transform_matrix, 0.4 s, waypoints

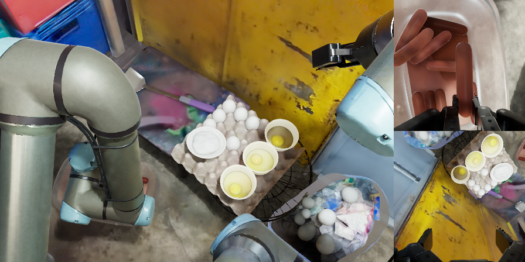R 371 -264 727, 48 -1 -88, -2 100 -2, 87. L 407 256 113, 20 -3 -98, 92 -35 20, 21. Camera -17 16 1232, 46 -3 -89, -4 -100 1
right matrix: -0.879 -0.023 0.476 0.371 -0.029 1.000 -0.007 -0.264 -0.475 -0.020 -0.880 0.727; gripper: 0.087
left matrix: 0.350 0.915 0.199 0.407 0.936 -0.351 -0.035 0.256 0.038 0.198 -0.979 0.113; gripper: 0.021

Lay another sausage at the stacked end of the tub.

left matrix: 0.274 0.900 0.339 0.408 0.961 -0.269 -0.064 0.199 0.034 0.343 -0.939 0.065; gripper: 0.020
